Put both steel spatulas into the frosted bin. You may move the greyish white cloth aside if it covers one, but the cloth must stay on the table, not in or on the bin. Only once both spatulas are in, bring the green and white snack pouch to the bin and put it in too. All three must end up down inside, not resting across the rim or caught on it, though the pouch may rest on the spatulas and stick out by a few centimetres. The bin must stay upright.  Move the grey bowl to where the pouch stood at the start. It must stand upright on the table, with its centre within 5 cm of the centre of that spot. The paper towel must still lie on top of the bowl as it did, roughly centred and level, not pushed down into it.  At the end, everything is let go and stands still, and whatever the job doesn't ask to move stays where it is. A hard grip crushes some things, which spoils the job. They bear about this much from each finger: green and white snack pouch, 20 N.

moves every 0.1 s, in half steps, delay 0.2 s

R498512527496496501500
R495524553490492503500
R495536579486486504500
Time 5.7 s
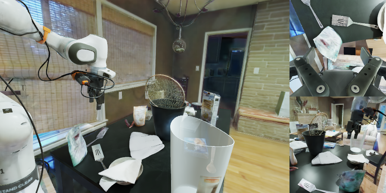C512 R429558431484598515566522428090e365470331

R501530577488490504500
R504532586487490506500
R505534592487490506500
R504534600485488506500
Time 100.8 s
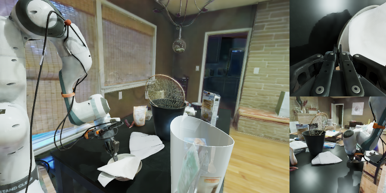C512 R459623413536588470568453444006e406468376

R501506504
R501506504
R501506504
R501506504
R503506504
R503504504
R505502503
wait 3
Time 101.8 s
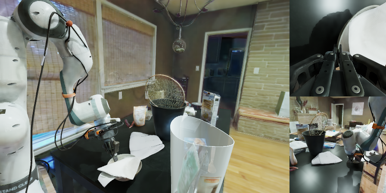C512 R459624413536588470569453444006e406468377

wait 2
R475486510
R451474523
R454472520
R441468526
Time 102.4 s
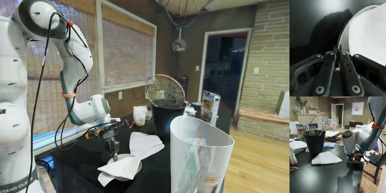C512 R458624414535589470568454443006e406468377

R433468525
R423470527
R413474530
R412476532
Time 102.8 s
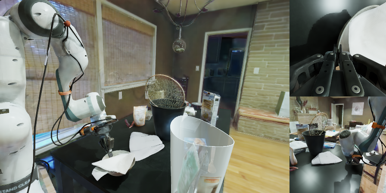C512 R450622420534589469568454443006e402467378

R412478532
R436482521
R439484523
R437484527
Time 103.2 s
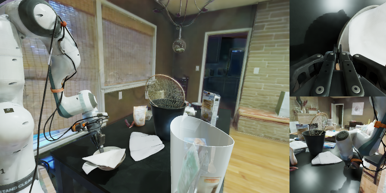C512 R436620426534589470569454444006e397467378

R428484534
R442486530
R440488533
R436492535
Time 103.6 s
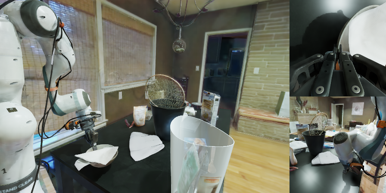C512 R425619430535589470569454444006e394467379

R427496540
R440500533
R436504535
R433506538
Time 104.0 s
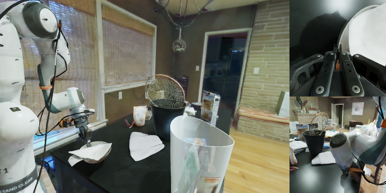C512 R415618436536589471569454444006e392467381

R423508543
R442506534
R440510535
R440514535
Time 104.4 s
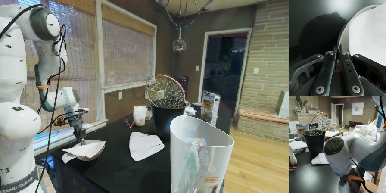C512 R404619441536589471569454444006e391468384

R448514531
R450518531
R455520528
R463520523
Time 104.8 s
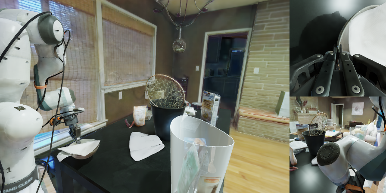C512 R396620445536589471569454444006e391470389

R471522520
R480524517
R486522514
R492520513
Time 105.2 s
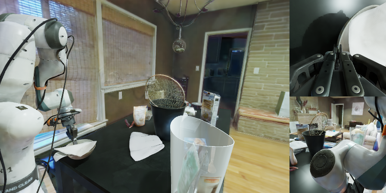C512 R389623448535589470569454444006e391473395

R500518512
R504518512
R508520511501498494495
R510518511501498494495
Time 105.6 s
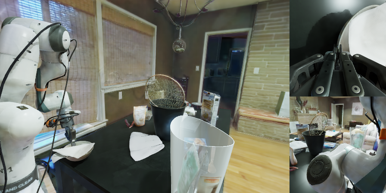C512 R387626448534589469569454444006e392475398

R510512511503498495495
R512506511
R512504511
R512504511
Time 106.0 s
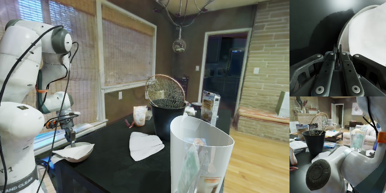C512 R386628449534588468568453444006e392476400

R512504511
R509504509
R505502505
R501502504
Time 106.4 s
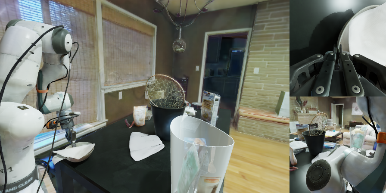C512 R387628449536588469568453444006e392476400

hold
hold
hold
R498502500500500500519
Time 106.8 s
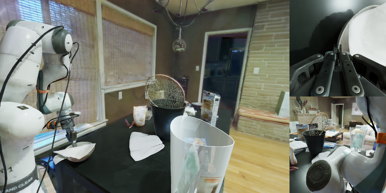C512 R388628450536588470568453444006e393476401

R498502500500500500519
R498502500500500500518
R498502498500500500508
hold
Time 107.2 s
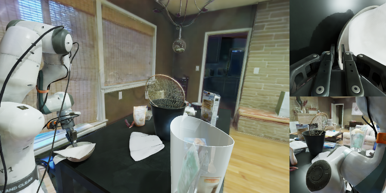C512 R388628450537588470568453444020e393476401

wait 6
R495486505
R489470510
R480448517
R472426520
R472394516496500501507
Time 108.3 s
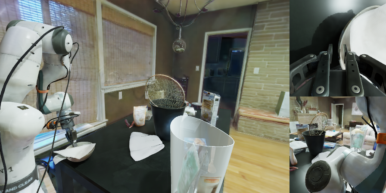C512 R387628451537588471568453444025e392476400

R473370512496500501507
R480350505496498501519
R486338498496498501513
R492376489494498501511
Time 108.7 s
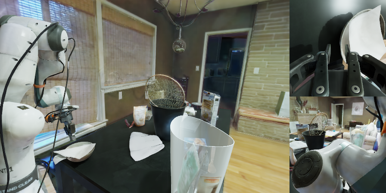C512 R383617455536589471567454442033e389473395

R496418484494498503500
R495458480494498503500
R495482478493498505500
R495490477491498505500
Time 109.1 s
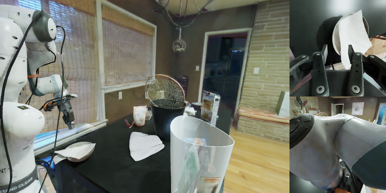C512 R382601458538589473567454441045e385468385

R495490477491498505500
R496488482494498503500
R499488490
R501490494
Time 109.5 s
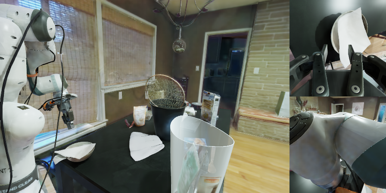C512 R382600456536588470568453443045e385468384

R503494495
R504498497
hold
hold
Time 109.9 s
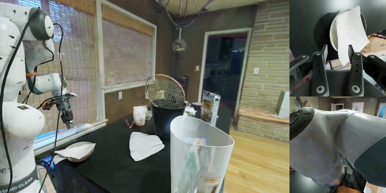C512 R381599455536588470568453444045e384467383

hold
R499502504
R499502504
R499502504
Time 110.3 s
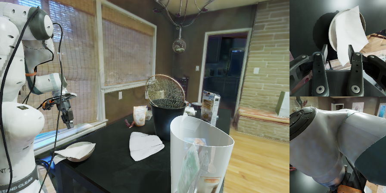C512 R382599454537588470568453444045e384467382

R499502504
R499502504
R499502504
R499502504
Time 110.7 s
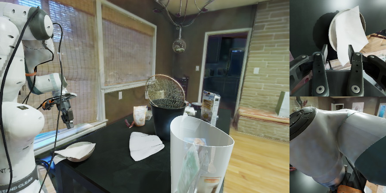C512 R382599454537588470568453444045e384467382

R499502504
R499502504
R499502504
R499502504
